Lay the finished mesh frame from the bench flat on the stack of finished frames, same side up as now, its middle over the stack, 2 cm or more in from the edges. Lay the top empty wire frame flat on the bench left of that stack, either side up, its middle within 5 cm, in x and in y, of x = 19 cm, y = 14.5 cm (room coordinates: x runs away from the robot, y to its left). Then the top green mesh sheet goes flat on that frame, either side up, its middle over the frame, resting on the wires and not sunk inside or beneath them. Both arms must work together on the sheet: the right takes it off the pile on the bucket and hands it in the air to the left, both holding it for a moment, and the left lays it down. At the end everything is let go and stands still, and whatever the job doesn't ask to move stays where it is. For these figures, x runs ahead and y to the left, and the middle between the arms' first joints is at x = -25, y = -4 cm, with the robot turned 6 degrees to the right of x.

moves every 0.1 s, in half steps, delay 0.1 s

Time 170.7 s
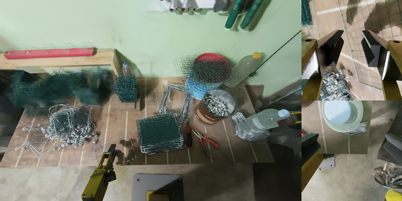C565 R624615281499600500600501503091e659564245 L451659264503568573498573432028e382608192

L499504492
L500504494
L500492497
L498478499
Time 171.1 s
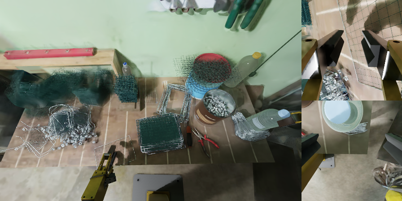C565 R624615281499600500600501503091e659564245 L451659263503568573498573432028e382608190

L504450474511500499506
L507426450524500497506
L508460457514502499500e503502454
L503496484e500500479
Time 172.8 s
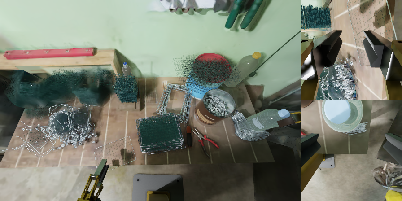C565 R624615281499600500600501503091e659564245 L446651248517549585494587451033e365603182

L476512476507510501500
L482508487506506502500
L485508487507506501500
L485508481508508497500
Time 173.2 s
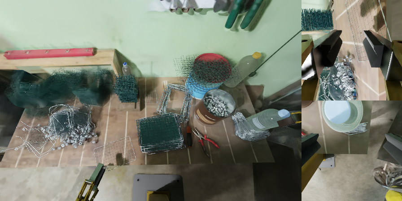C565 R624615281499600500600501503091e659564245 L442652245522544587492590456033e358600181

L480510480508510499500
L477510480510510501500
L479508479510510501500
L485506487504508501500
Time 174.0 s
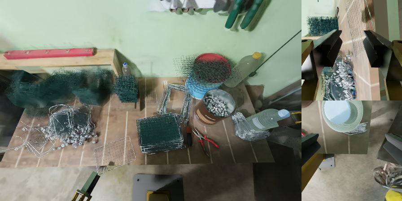C565 R624615281499600500600501503091e659564245 L437655238533533588491594468033e350596182

L479508479511510499500
L488506487507506501500
L495514493511502496500
L498522496521502492500
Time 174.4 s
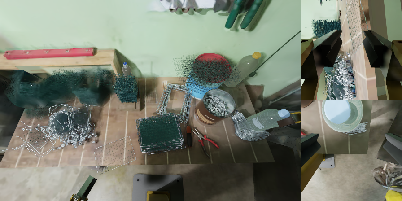C565 R624615281499600500600501503091e659564245 L432657234539526588491597476033e350595181

L504526495521502494500
L507522495521500492500
L504524495522500490500
L508522494521502492500
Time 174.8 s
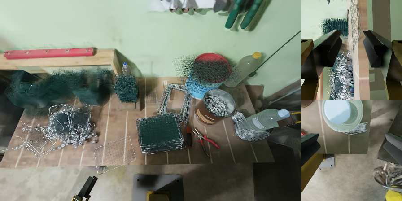C565 R624615281499600500600501503091e659564245 L431662234540509591497600491033e361601177

L514514505511502496500
L520506517
L513502525
L510500528503500500500
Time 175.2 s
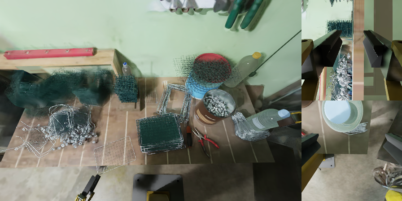C565 R624615281499600500600501503091e659564245 L433664235541502591500600498033e371605173

L512502529
L510502525
L505498512501500498467
L502498504501500498467
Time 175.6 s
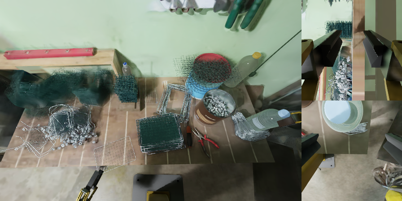C565 R624615281499600500600501503091e659564245 L436665240541501591500600499033e372606176

L500500500500500500478
hold
hold
hold
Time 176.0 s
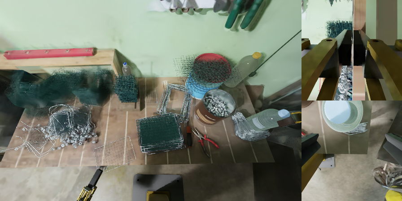C565 R624615281499600500600501503091e659564245 L436665240541500591500600499002e371605177

L489456501
L477410499
L472410508
L480424514
L487426515
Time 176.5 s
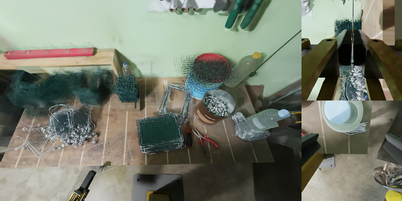C565 R624615281499600500600501503091e659564245 L433649240541501591500600499002e358600182

L488426514
L488426514
L490426515
L492458509
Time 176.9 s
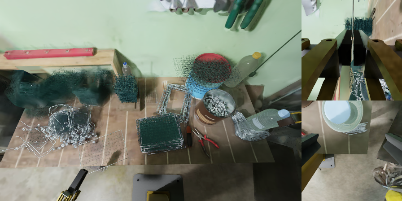C565 R624615281499600500600501503091e659564245 L432633243541501591501600499002e348594186

L495490503
hold
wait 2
L513504506e507506501
L549510519501504498498e520516504
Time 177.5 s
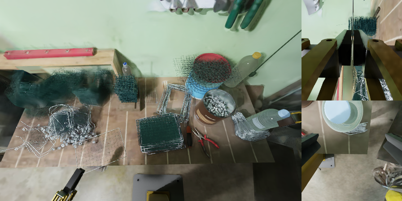C565 R624615281499600500600501503091e659564245 L431630244541501591501600499002e346593188

L593516536501510498498e537526509
L624518553503514500498e551532515
L640512562503514500498e559536517
L640504564501512498498e564534518
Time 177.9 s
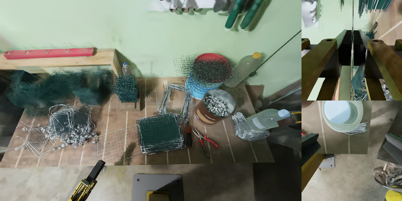C565 R624615281499600500600501503091e659564245 L452635252549501587500600499002e353597190

L627498558500512497498e561530519
L600496547501510498498e549522517
L562494530e532512509
L524494513e513506503
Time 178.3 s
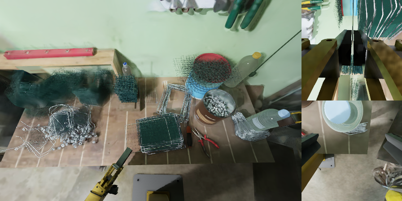C565 R624615281499600500600501503091e659564245 L476636262556500583500600499002e364603193

L506498502
hold
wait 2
L500512500
L500524500498502499498
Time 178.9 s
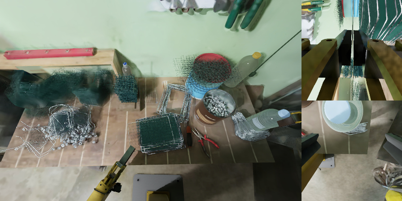C565 R624615281499600500600501503091e659564245 L477636264556500583500600500002e366603193

L500524500
L499512502499500502538
L500502500500500503538
L500500500500500500530
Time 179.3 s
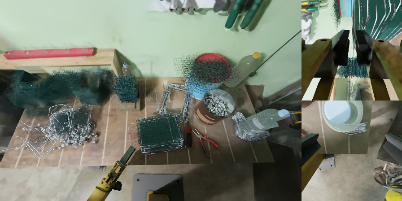C565 R624615281499600500600501503091e659564245 L477639264557501582500600499019e367604194

L500500500500500500511
hold
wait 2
L494500489
L486500480
